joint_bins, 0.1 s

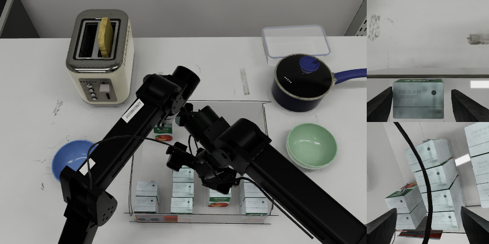R joints 45 107 106 -72 -13 65, 266 -1 149, 10 38 -92, -31 -87 -39, 74. L joints -34 133 138 -77 -17 -28, 450 65 97, 36 9 -93, -1 -100 -10, 60. Camera -24 6 898, 50 1 -87, 0 -100 -1

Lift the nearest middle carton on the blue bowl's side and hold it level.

134 132 132 122 135 126 216 128 130 143 118 129 128 176
